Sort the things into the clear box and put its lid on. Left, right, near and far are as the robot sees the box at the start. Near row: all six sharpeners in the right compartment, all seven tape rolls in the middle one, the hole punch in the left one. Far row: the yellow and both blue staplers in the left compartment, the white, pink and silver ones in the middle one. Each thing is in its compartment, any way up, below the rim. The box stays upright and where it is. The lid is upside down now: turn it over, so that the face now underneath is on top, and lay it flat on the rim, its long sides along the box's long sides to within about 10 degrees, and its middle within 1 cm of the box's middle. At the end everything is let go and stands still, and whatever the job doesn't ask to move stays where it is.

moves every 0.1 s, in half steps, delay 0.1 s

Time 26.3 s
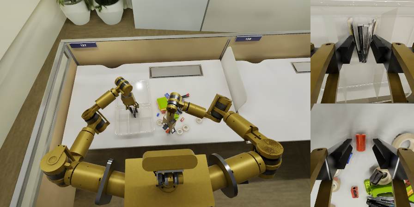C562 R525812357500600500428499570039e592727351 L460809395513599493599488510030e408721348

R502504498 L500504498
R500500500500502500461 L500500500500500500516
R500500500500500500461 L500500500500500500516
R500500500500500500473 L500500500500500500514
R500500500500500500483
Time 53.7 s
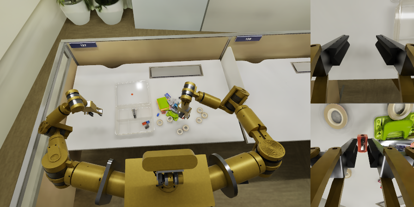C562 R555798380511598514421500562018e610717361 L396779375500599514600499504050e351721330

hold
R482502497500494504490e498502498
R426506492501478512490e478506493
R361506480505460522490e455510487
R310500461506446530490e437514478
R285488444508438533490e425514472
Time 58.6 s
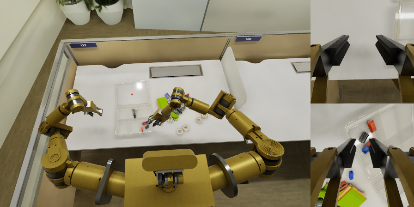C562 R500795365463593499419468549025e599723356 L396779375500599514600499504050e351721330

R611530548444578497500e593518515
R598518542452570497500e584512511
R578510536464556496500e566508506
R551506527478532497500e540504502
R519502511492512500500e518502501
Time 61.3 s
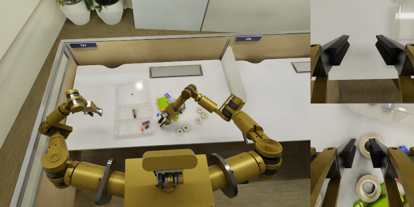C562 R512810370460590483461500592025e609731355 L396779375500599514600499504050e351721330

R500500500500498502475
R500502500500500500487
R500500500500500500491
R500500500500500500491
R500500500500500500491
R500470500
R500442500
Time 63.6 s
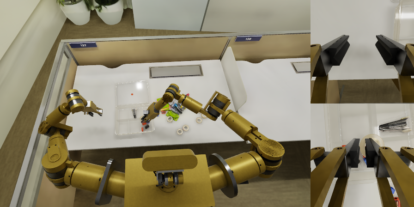C562 R471794369454589502504500600010e582718350 L396779375500599514600499504050e351721330

R436496470502512502491e450486467
R473496484e479494485
R492498494
hold
hold
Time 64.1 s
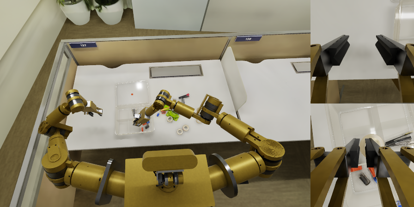C562 R463793365454589505509499600010e572716344 L396779375500599514600499504050e351721330

hold
R500510502
R500522502
R500526502
R500526500
R502528500
R502526500
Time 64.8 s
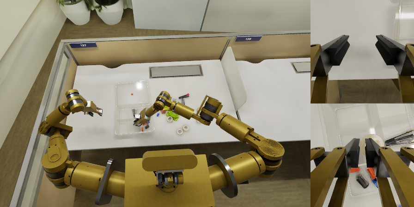C562 R463798366454588506510498599010e572717343 L396779375500599514600499504050e351721330

R500526502
R500528502
R500526500
R502526502
R500528502
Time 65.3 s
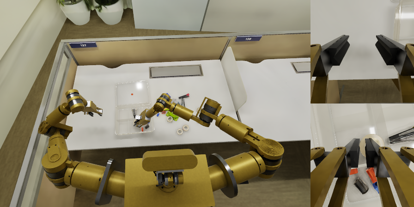C562 R463805367454588506510498599010e572720342 L396779375500599514600499504050e351721330

R500526500
R500512498500500502514
R500504498500500502509
R500500500500500500507
hold
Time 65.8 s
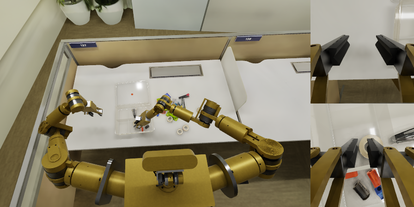C562 R463809367453588506509498600018e572721341 L396779375500599514600499504050e351721330

hold
hold
R500470500
R500438500
R498426504
R500426506
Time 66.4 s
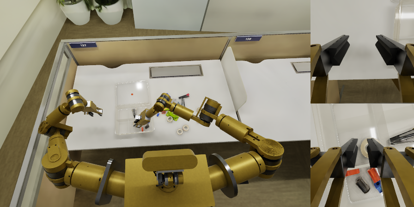C562 R463799367453588506510499600018e572718343 L396779375500599514600499504050e351721330

R500426506500500500505
R498426504502500500505
R498456504
R498486504
hold
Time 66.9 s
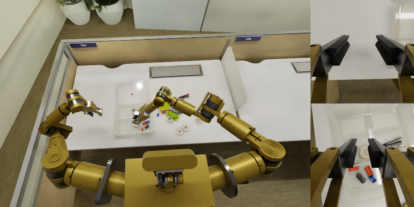C562 R462786368453588507509497600021e573712346 L396779375500599514600499504050e351721330

hold
R508502502498498500500e508504504
R529508512498494500500e525512515
R561518525498488498500e550524529
R592528537498484498500e576532538
R618532541498480498500e600540544
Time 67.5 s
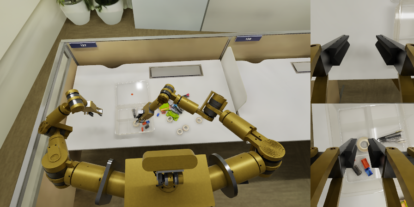C562 R473788371453588501500499600021e583716351 L396778375500599514600499504050e351721330

R646536540498474498500e620542541
R665536529498472498500e634542536
R679534518500470498500e645536524
R688532505502468498500e649530514
R687528491502468496500e646520502
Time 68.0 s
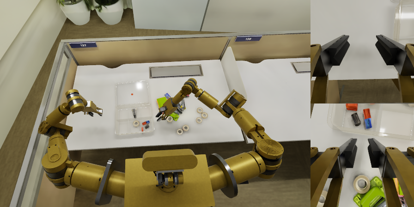C562 R515796374456589486468499595021e615725358 L396778375500599514600499504050e351721330

R678522478502468496500e635510492
R662516471500472496500e621502485
R636510468500476496500e601498484
R604504472500480498500e577496484
R561504483500490498500e545496489
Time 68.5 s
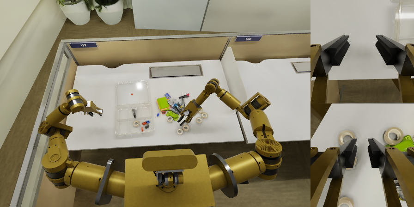C562 R551799366463590476445499583021e642727356 L396778375500599514600499504050e351721330

R526504497e518498495
R506500500
hold
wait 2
R490506493
R483512489
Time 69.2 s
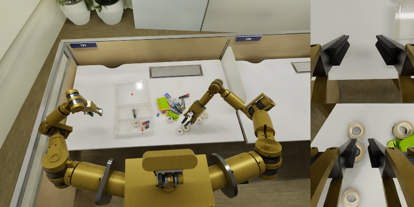C562 R556800365464590475443500582021e646727355 L396778375500599514600499504050e351721330

R479514485
R487508489
R489508489
R483512487
R479514485
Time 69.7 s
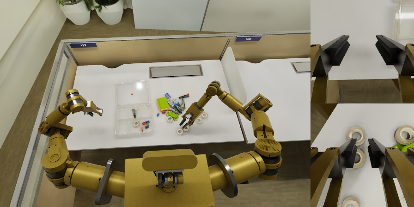C562 R551802362464590475443500582021e644729355 L396778375500599514600499504050e351721330

R487508489
R489508489
R485514489
R481518487
R486522491
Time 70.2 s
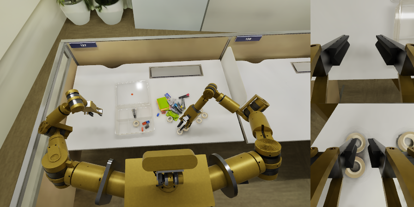C562 R548805359464590475443500582021e642731354 L396778375500599514600499504050e351721330

R492526494
R496528496
R498516496
R500504496
R500500500500500502479
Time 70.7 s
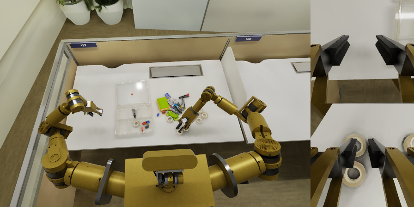C562 R546810358464590475443500582021e640734353 L396778375500599514600499504050e351721330

R500500500500500502479
R500502500500500500489
R500502500500500500491
R500498500500500500491
R500500500500500500491
R500472500
R500442500
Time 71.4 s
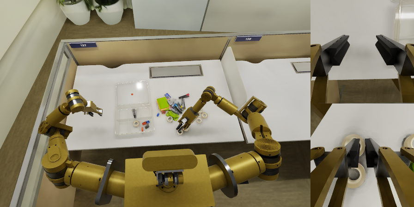C562 R546810357464590475442500582010e640733353 L396778375500599514600499504050e351721330

R498430506
R498430506
R500430504
R500430504
R500460506
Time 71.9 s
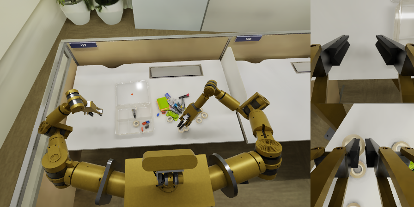C562 R546791357464590474442500582010e640726357 L396778375500599514600499504050e351721330

R498488506
hold
hold
R486500505500502500491e490500501
R449504517500510502491e464504504
R398508528500518506491e432508506
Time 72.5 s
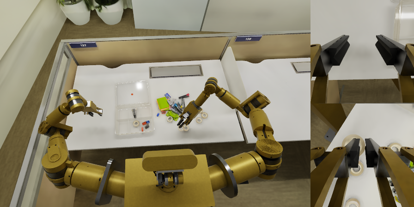C562 R542789360462590476446499584010e634725358 L396778375500599514600499504050e351721330

R356510534500524508491e402508504
R328508530502528508491e378504499
R311506519502528508491e360498490
R305504507502526506491e351490480
R308502491504524506491e352482468
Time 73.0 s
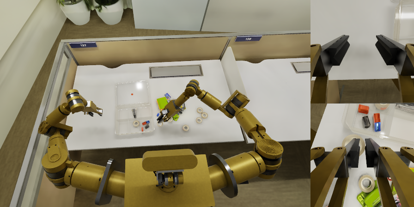C562 R503793369453587489469496595010e610725357 L396778375500599514600499504050e351721330

R321496474506522506491e364478458
R346492465508516506491e380476453
R372490461508510506491e401476452
R406490465506508504491e426478460
R443492473e453484473
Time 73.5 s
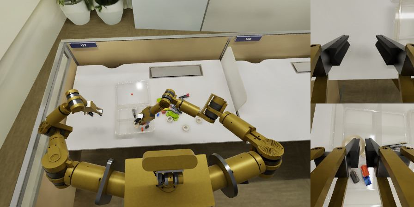C562 R462792364447585504489488599010e580720347 L396778375500599514600499504050e351721330

R477494487e481492489
R494496496
hold
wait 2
R500512502
R498524504
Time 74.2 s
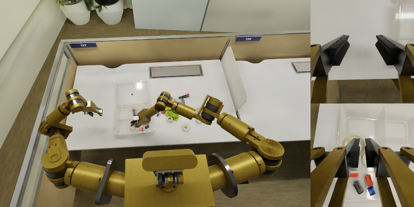C562 R459792363447585504489488599010e575719345 L396778375500599514600499504051e351721330

R498524502500502500491
R500526498
R500528498
R500528498
R498526498
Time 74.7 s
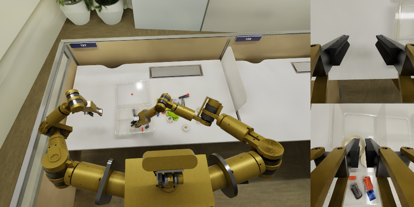C562 R458799364447584505490488599010e575721343 L396778375500599514600499504051e351721330

R498528498
R498526498
R498528496
R498528496
R498526498
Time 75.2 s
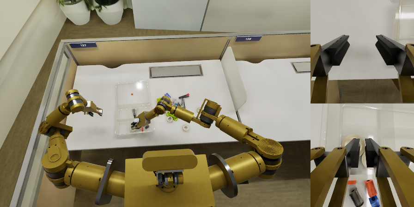C562 R458806364447585505490487599010e574723341 L396778375500599514600499504051e351721330

R500514498500502500514
R500504498500502500510
R500502498500500500507
hold
hold
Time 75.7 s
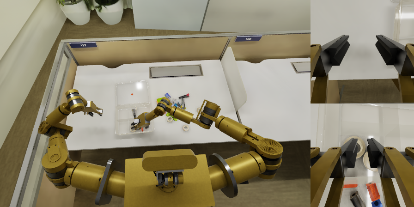C562 R457808364447585505490488599018e573724341 L396778375500599514600499504051e351721330

hold
R500470500
R500438500
R498424504502498500505
R500426506502498500505
R498456506
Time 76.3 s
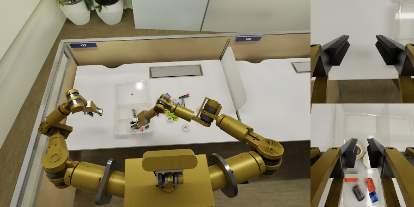C562 R457795363448585505489487599021e574720343 L396778375500599514600499504051e351721330

R498486506
hold
hold
R506500504500502500500e506504504
R521498517498506502500e521510513
R542498534496512502500e543516524
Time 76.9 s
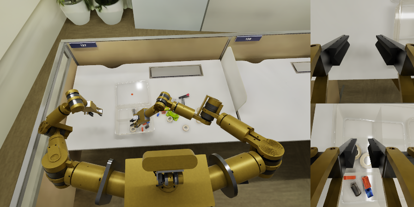C562 R458792365446584506491487599021e577719346 L396778375500599514600499504051e351721330

R565502550494516502500e564522534
R587504557494518502500e584528539
R611508558494520502500e604530540
R627510553494522500500e618530537
R646514544494522498500e627524529
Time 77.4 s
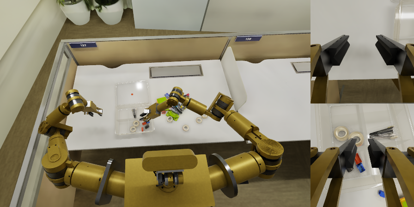C562 R478791376446583509507494600021e595725353 L396778375500599514600499504051e351721330

R653516529494522496500e633520522
R661522515494520492500e634512512
R658520499496516492500e630506503
R653520491496516492500e622500495
R635520482497514490500e605494490
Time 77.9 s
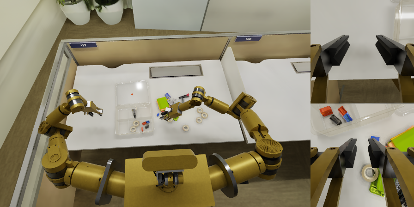C562 R521795378452587514526499597021e629728357 L396778375500599514600499504051e351721330

R615518478497512490500e585492489
R585512481496508494500e565492490
R551508489e539494492
R522504497e514498497
R506502500
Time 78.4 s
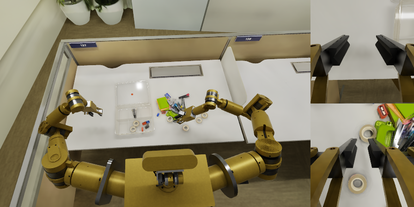C562 R540798374458589514532500595021e645727355 L396778375500599514600499504051e351721330

hold
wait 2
R490506501
R480510505500500498500
R476512503
R474512505
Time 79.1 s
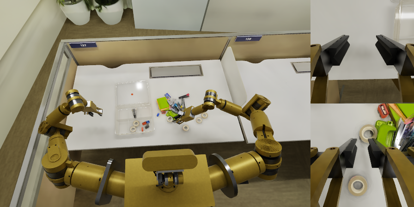C562 R537800374458590514533500595021e643729355 L396778375500599514600499504051e351721330

R476514505
R476514503
R476516503
R478518503
R480516503
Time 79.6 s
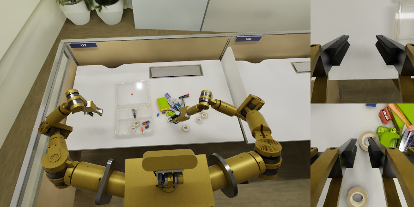C562 R532803376458590514533500595021e637731355 L396778375500599514600499504051e351721330

R486522501
R492526500
R498528498
R498516498
R500504498
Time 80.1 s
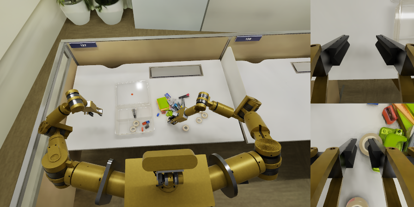C562 R529809377458590514532500595021e635733354 L396778375500599514600499504051e351721330

R500500498502500500479
R500500500502500500479
R498500498500500500489
R500500500500500500491
R500500500500500500491
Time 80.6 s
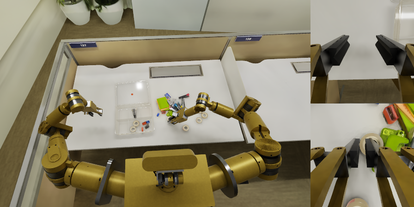C562 R529809377458590515532499595010e635734354 L396778375500599514600499504051e351721330

R500500500500500500491
R492500492
R489500481
R487498479
R489498481
R493472490
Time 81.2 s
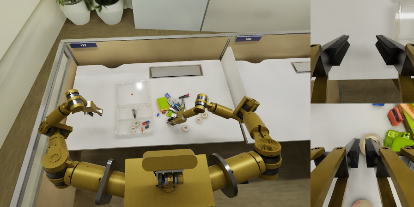C562 R527809373458590515533499595010e633733354 L396778375500599514600499504051e351721330

R496444496
R496430504
R496430506
R498458506
R498486504
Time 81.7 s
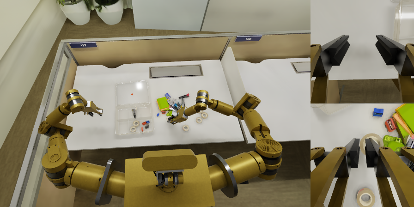C562 R527796373458590515532499595010e631729357 L396778375500599514600499504051e351721330

hold
hold
R492500502e490500501
R469498508e472500502
R439494513500502504491e450500503
R411490515500502508491e432498500
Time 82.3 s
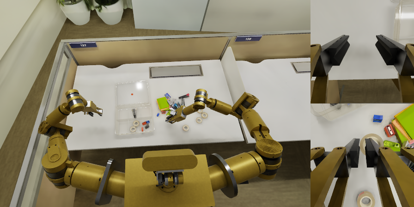C562 R521795374458590515533500594010e624728357 L396778375500599514600499504051e351721330

R391490514498502508491e412496497
R379488507498502506491e396492492
R370488497500500506491e387486486
R369488487e385480477
R373492475e385476471
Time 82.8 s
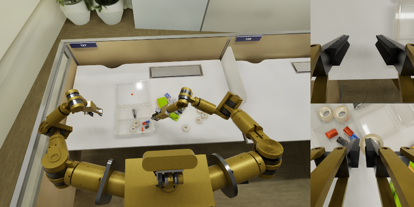C562 R490794377454587515535502593009e601725355 L396778375500599514600499504051e351721330

R384494465502498500491e392474464
R396494460e404474461
R412496457502494500492e418474461
R432498460502494498492e432476464
R450498465e448480469
